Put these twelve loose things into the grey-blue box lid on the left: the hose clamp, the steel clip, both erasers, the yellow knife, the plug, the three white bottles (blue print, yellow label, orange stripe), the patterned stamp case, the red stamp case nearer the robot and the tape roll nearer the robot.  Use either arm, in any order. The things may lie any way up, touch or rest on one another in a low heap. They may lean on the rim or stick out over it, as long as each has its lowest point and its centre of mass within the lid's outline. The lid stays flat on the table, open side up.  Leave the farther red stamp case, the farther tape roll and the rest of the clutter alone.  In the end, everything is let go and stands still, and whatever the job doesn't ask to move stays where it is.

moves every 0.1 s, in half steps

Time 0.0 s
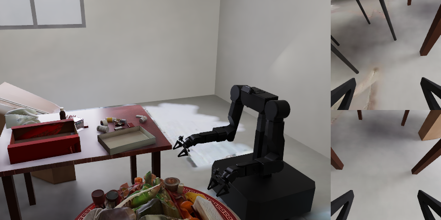C521 R520776749419554477465486593099e627751798 L573776623428556459462517591099e683751662

R507474503503494497500 L513476505 B500500499
R512448507509488493500 L524452510
R516400515515480495500 L538410517
R521376523519474495500 L551390518
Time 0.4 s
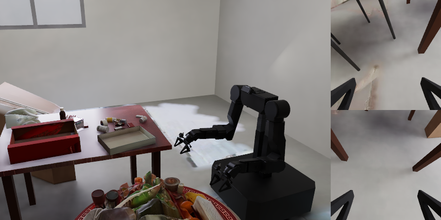C521 R523769750426562475457485589099e625750802 L576770626429558460463517591099e686751663

R519356518519472497500 L550372515500502506500
R517354511519472497500 L545366511499502508500
R506344507518472498500 L538362508499502508500
R503344510518472498500 L538368513502504507500
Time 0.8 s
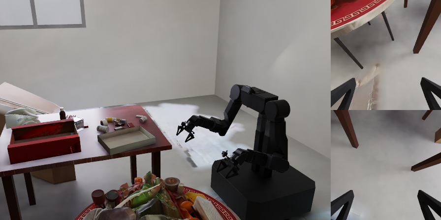C521 R530747752439573469438480576099e615743813 L586748629429559463464515592099e692750661

R503350510520472497500 L531366508500506506500
R503356508520472497500e370370588 L525364503499506508500
R505360498521472495500e350288630 L513356499498504510500
R505368515535470499500 L513360501501504509500
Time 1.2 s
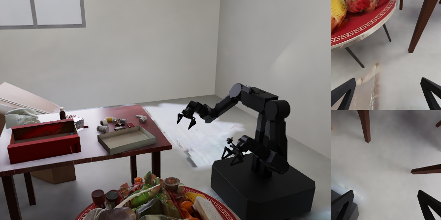C521 R533721750454581464421481559099e591720828 L592727631428562468468512594099e688748653

R505368504531472497500 L508362501500504511500
R512376481525472491500e419272524 L506364496498502510500e490352281
R507378488526472493500 L503370499496506505500e510268229
R495376496526478493500 L510380497488512493500e507234264
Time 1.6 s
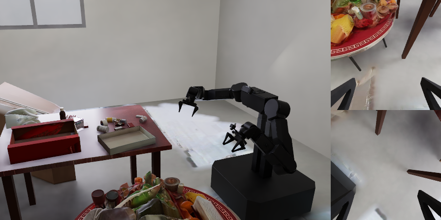C521 R538692746469590469407479532099e573670834 L593700631426561473469505595099e682721618

R492380493525480491500e485300477 L507374498488512497500
R490380492524480492500 L500384506499510504500
R489378489523482492500 L502394507502508501500e489352451
R494380483522480489500e530314435 L505384493499504502500e502352462
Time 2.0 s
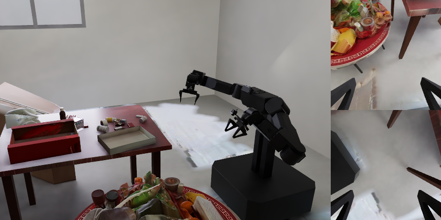C521 R541670742484596479401486508099e573634826 L594678631424562479475504597099e680685599

R488374487523480492500 L506376485497502503500
R482370491522482494500 L503384488501502503500
R481372495523484492500 L498386488504502501500
R477404499524486494500e578354363 L500382483504500501500
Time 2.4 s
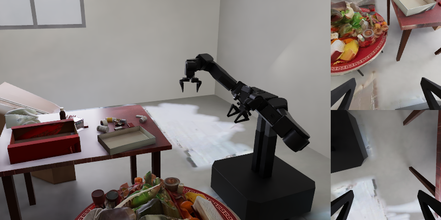C521 R543647737498600490401497485099e583601808 L594655631423561483480502598099e681664596

R468440509516500504500 L500426483
R475474514507508503500 L498474484
R486486520503506499500 L498512493502498494500
R492480514 Le521460502
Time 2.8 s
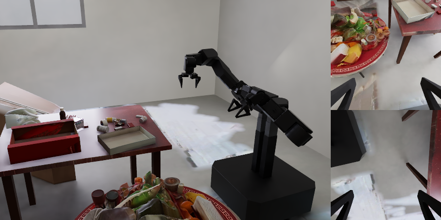C521 R541641736496600495401495484099e589592798 L594649629421559482479501598099e683657596

R493478512 L501496503e523450503
R495476513e500480506 L508490501498500493500e521450502
R497484512503496497500e496482500 L506452502501502496500e507444503
R497488507 L503446499
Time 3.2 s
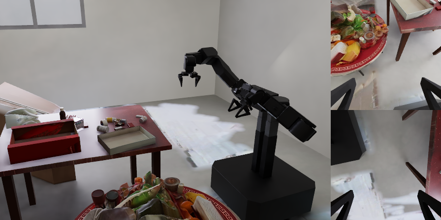C521 R541639737496600496402496482099e588590798 L595647630423561484480501598099e686650597

R495494507503500497500 L498470493
R493498508504502495500e488482497 L497506497
R493492508504502495500e489478500 L501506498e511470500
R494480509e493472502 L504494501e513460501
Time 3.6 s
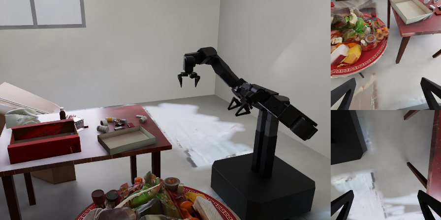C521 R541640737498600496402498482099e587589798 L594646628422560483479501598099e687648597

R497470507e499468502 L503490503e510458502
R497468507e499466502 L505482504e510460502
R497468507e499468502 L506480502e510462502
R497470507e501472503 L506484502e508466501
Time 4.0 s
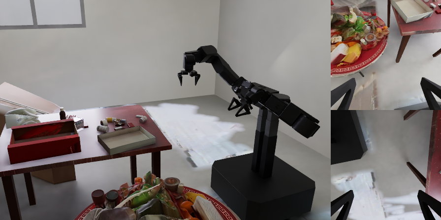C521 R540637737498600496402498482099e587586797 L594647629423561483479501598099e689645597

R497482507504494500500e496476499 L502460501e502460501
R498488506504494500500 L501458503
R497492503505500498500 L496464500
R497494503 L492490499
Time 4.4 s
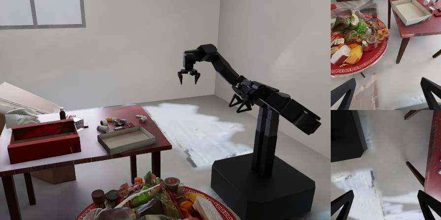C521 R540636738499600498402498480099e586584797 L595642629422560482479501598099e690640597

R497490503e490476498 L496498500e504476500
R499480504e494472500 L496498500
R501474503e496470499 Le506470500
R499472502e496468499 Le511470500
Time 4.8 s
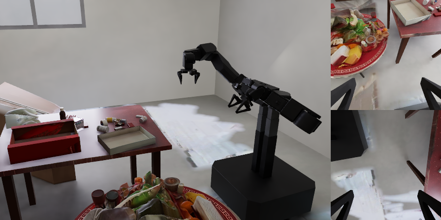C521 R540634738499600499402499480099e586581797 L594643629422561483480501598099e690638597

R499472502e496468499 L503494499
R499474502e500474500 L502492501e508474501
R499480502e500480500 L500492500e506480500
R499486502 L500492500
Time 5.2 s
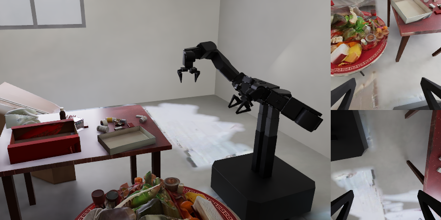C521 R540632738499600499402499480099e586579797 L595643629423562483479501598099e691636597

R499492504 L498490499
R499494504
R499494502
R499494502
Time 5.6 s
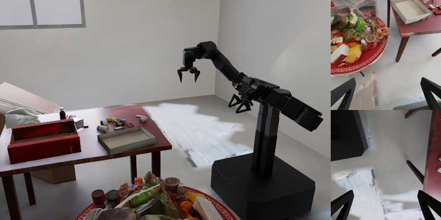C521 R540632738499600499402499480099e586579797 L594642629423562483480501598099e691635597

R499496504
R499496502 L501496498
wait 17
B505500500
B510501500
B515501500
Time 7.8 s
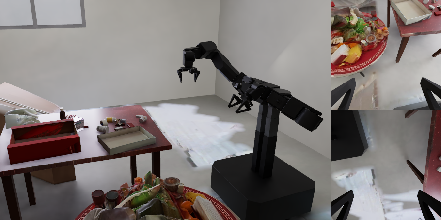C521 R540632738499600499402499480099e585579797 L594642629423562483479501598099e691635597

B519501500
B521501500
B521501500
B521501500
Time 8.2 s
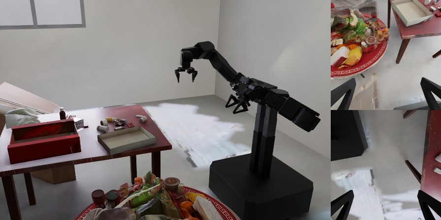C521 R536632736499600499402499480099e581578795 L590642627423562483479501598099e687635596

B521502500
B521502500
B521502500
B521502500
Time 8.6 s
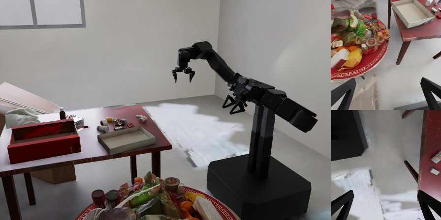C521 R531632734499600499402499480099e577578793 L585642625423562483479501598099e682635594

B521502500
B521502500
B521502500
B521501500
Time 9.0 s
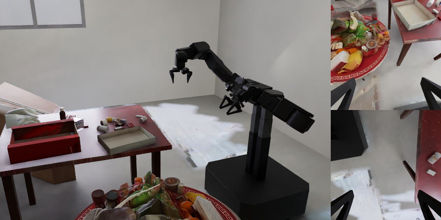C521 R526632732499600499402499480099e571578791 L580642622423562483479501598099e677635591

B521501500
B521501500
B521502500
B521502500
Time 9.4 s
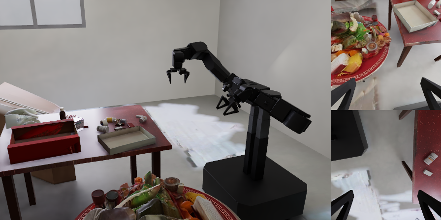C521 R521632730499600499402499480099e567578789 L575642621423562483479501598099e672635589

B521502500
B521502500
B521501500
B521501500
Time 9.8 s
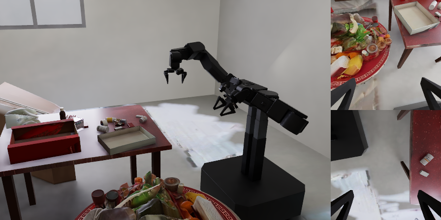C521 R516632728499600499402499480099e562578787 L571642618423562483479501598099e667635587

B521501500
B521502500
B521502500
B522502500
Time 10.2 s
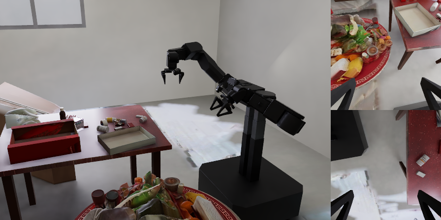C521 R512632726499600499402499480099e557578785 L566642616423562483479501598099e663635585

B522502500
B522502500
B521502500
B521502500
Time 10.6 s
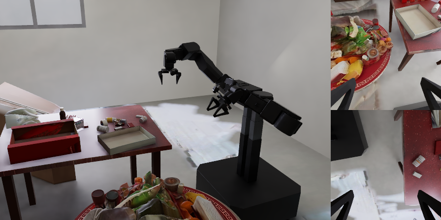C521 R507632724499600499402499480099e552578783 L561642614423562483479501598099e658635583

B521501500
B521501500
B521501500
B521502500
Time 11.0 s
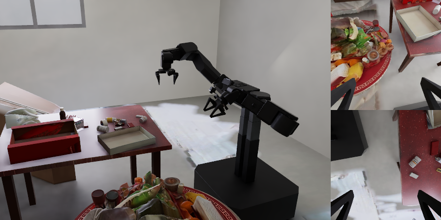C521 R503632722499600499402499480099e548578781 L557642612423562483479501598099e654635581

B521502500
B521502500
B521502500
B521501500
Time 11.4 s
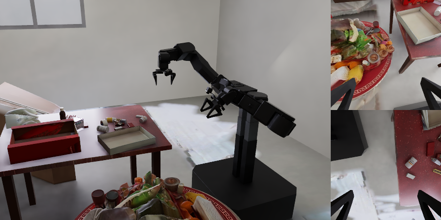C521 R497632720499600499402499480099e543578778 L552642610423562483479501598099e649635579

B521501500
B521501500
B521502500
B521502500
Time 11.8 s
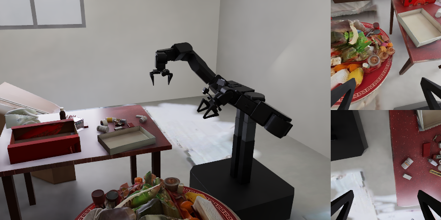C521 R493632718499600499402499480099e538578777 L547642608423562483479501598099e644635577

B521502500
B521502500
B521502500
B521502500
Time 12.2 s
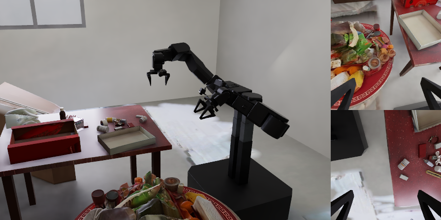C521 R488632715499600499402499480099e534578774 L543642606423562483479501598099e639635575

B521502500
B521501500
B521501500
B521501500
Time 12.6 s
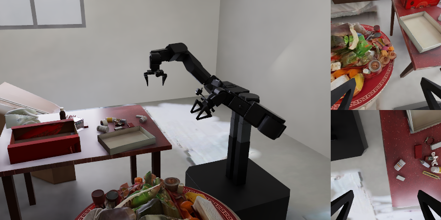C521 R483632713499600499402499480099e529578772 L538642604423562483479501598099e634635573

B521501500
B521502500
B521502500
B521502500
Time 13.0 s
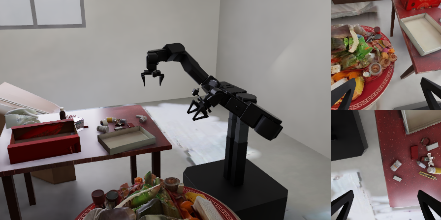C521 R479632712499600499402499480099e525578771 L534642602423562483479501598099e630635571

B521502500
B521502500
B521502500
B521502500
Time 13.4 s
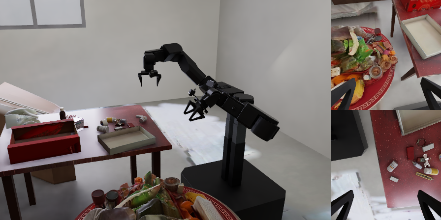C521 R475632710499600499402499480099e520578768 L529642600423562483479501598099e626635569

B521501500
B522501500
B522501500
B522502500
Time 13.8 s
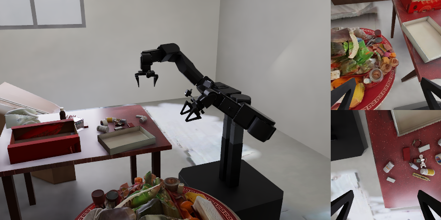C521 R470632707499600499402499480099e516578766 L524642598423562483479501598099e621635567

B521502500
B521502500
B521502500
B521502500
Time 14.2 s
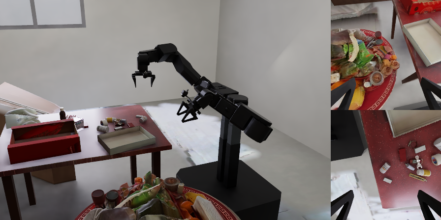C521 R465632705499600499402499480099e510578764 L519642596423562483479501598099e616635564

B521501500
B521501500
B521501500
B521502500
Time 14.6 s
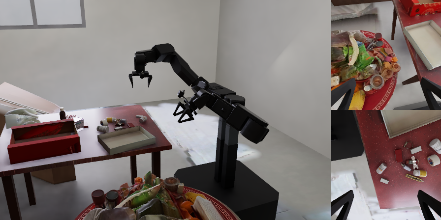C521 R460632703499600499402499480099e506578762 L514642594423562483479501598099e611635562

B521502500
B521502500
B521502500
B521502500
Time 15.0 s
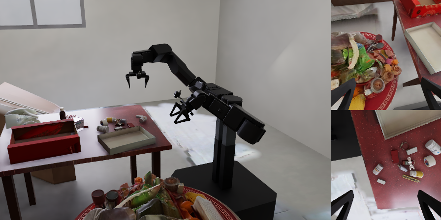C521 R455632701499600499402499480099e501578760 L510642592423562483479501598099e606635560

B521501500
B521501500
B521501500
B521502500
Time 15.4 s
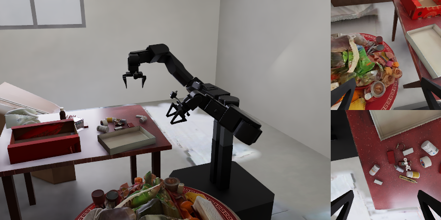C521 R451632699499600499402499480099e496578758 L505642590423562483479501598099e602635558

B521502500
B521502500
B521502500
B521502500
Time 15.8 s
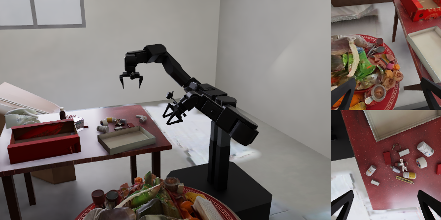C521 R446632697499600499402499480099e492578756 L500642587423562483479501598099e597635556

B522501500
B522501500
B522501500
B521502500
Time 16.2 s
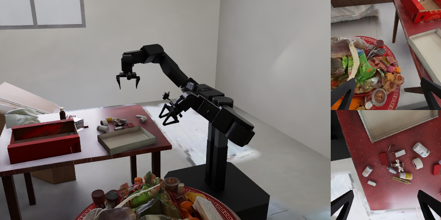C521 R441632695499600499402499480099e487578754 L496642585423562483479501598099e592635554

B521502500
B521502500
B521502500
B521501500
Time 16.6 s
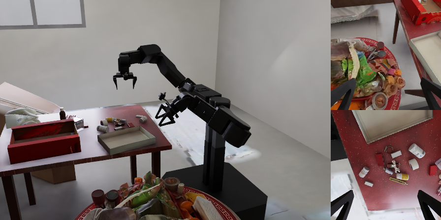C521 R436632693499600499402499480099e482578752 L491642583423562483479501598099e588635552

B521501500
B521501500
B521502500
B521502500
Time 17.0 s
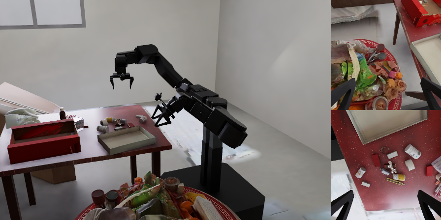C521 R432632691499600499402499480099e477578750 L486642581423562483479501598099e583635550

B521502500
B521502500
B521502500
B521502500
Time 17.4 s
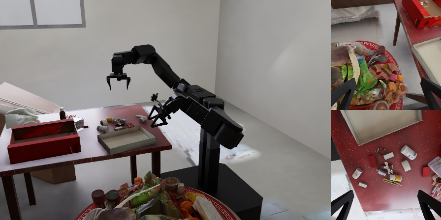C521 R427632689499600499402499480099e473578748 L482642579423562483479501598099e578635548

B521502500
B521501500
B516501500
B511501500
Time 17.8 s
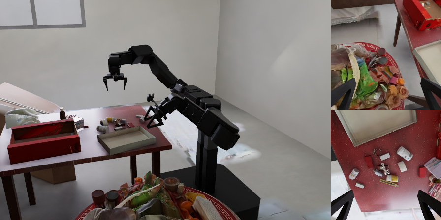C521 R423632687499600499402499480099e469578746 L478642577423562483479501598099e574635546

B507501500
hold
hold
hold
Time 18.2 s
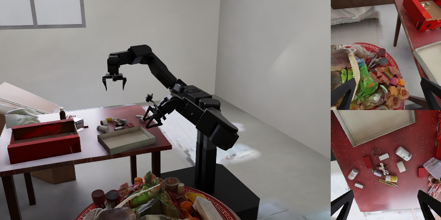C521 R422632686499600499402499480099e467579746 L476642577423562483479501598099e573635546

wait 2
R506510513501494498500
R513524527501488498500
R520538542501482498500
R525544551501478498500
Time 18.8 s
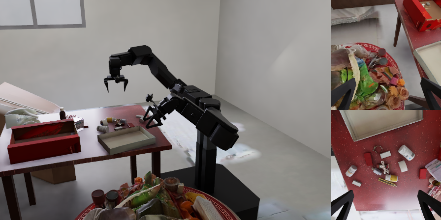C521 R424636692499600500404499471099e467581751 L476642577423562483479501598099e573635546

R528546550501476498500e485542571
R530548544499476497500e486544568
R531554542498474495487
R529552546501476496487
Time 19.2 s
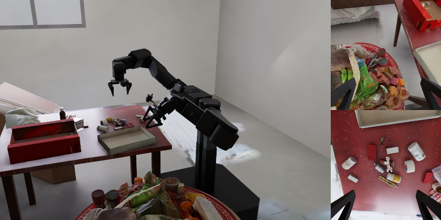C521 R428645701499600500410499456090e465588763 L476642577423562483479501598099e573635546

R530550544499476497484
R530550544499476497492
R529550546499478497486
R530548544499476497491
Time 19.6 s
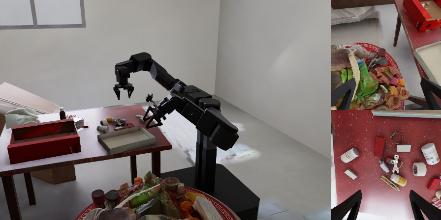C521 R432653709499600500417500444074e465594772 L476642577423562483479501598099e573635546

R530548544499476497486e506534545
R528548543498478499492e508534544
R529548546501478498486
R528552548501478498491
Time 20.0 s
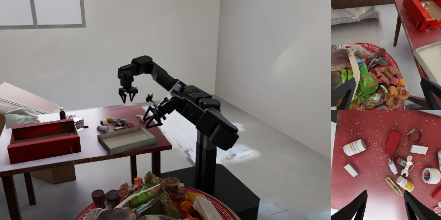C521 R437664720499600501428500430054e466603782 L476642577423562483479501598099e573635546

R527550545499476497486
R530546544499476497492
R528546543498478499493
R528548543498478499500
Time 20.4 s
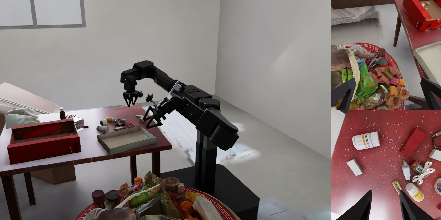C521 R441672728499600501439500421042e468612789 L476642577423562483479501598099e573635546

R528582543498478499500e512570546
R520562525499488497500e506540528
R521488506497494492500 Le503494499
R509476514499486504500 Le503494499
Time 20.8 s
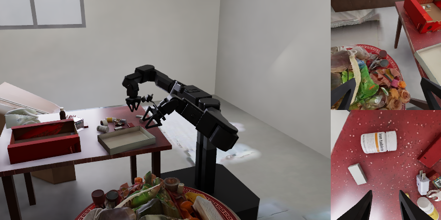C521 R445684735502600499447500415041e471619796 L476645577423562483479500598099e573636545

R516488534500480504500e543442515 L504498506504502495500e504484501
R527506541502474505500 L501460496497500507500
R538540539503474499500 L500490494
R544542535498480493500 L500502494
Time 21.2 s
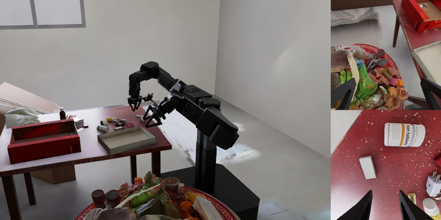C521 R447686742499600500460500408041e478615800 L476642578422561484481501598099e573634546

R535532527499484497500 L500502494
R526526521501486498500 L500502494
R523522518501488498500 L502502494
R516512513498492499500e514524519 L501500496
